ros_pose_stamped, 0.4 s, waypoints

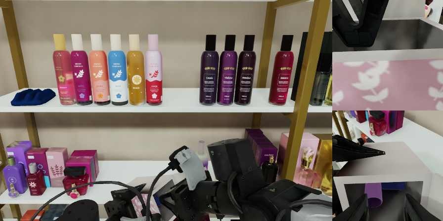R 285 -20 163, 59 67 -44, 76 -65 2, 37. L 310 32 117, 79 -61 -2, -29 -35 -89, 83. Camera -124 -7 498, 95 -1 -32, -1 -100 0
right_pose: {position: {x: 0.2849, y: -0.0202, z: 0.1632}, orientation: {x: -0.769, y: -0.357, z: -0.485, w: 0.213}}
right_gripper: {position: 0.0374}
left_pose: {position: {x: 0.3105, y: 0.0319, z: 0.1173}, orientation: {x: -0.459, y: 0.547, z: -0.683, w: 0.153}}
left_gripper: {position: 0.0833}

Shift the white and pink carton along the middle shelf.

right_pose: {position: {x: 0.2444, y: -0.0799, z: 0.1832}, orientation: {x: -0.774, y: -0.367, z: -0.470, w: 0.214}}
right_gripper: {position: 0.0420}
left_pose: {position: {x: 0.3105, y: 0.0319, z: 0.1168}, orientation: {x: -0.458, y: 0.546, z: -0.684, w: 0.155}}
left_gripper: {position: 0.0705}
